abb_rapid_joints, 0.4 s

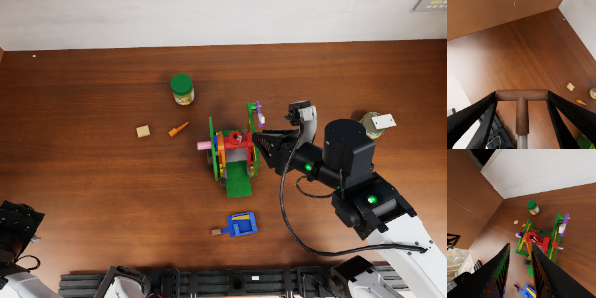R joints 23 61 46 -12 -23 24, 297 -52 256, 60 68 -41, 45 -72 -53, 33. L joints 65 51 56 -59 13 -2, 134 444 229, 45 42 -79, 83 -51 21, 71. Camera 67 31 785, 36 0 -93, -2 -100 -1
T_ROB_R: MoveAbsJ [22.7,60.9,46.1,-12.3,-23.5,24.1], vmax, fine, tool0;
T_ROB_R: g_MoveTo 32.6;
T_ROB_L: MoveAbsJ [64.8,51.4,56.5,-59.4,13.3,-1.7], vmax, fine, tool0;
T_ROB_L: g_MoveTo 71.2;

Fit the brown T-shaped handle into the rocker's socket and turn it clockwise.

T_ROB_R: MoveAbsJ [18.2,63.1,47.9,-11.9,-39.5,27.7], vmax, fine, tool0;
T_ROB_R: g_MoveTo 33.8;
T_ROB_L: MoveAbsJ [64.6,55.1,72.7,-71.9,20.4,-1.1], vmax, fine, tool0;
T_ROB_L: g_MoveTo 30.3;
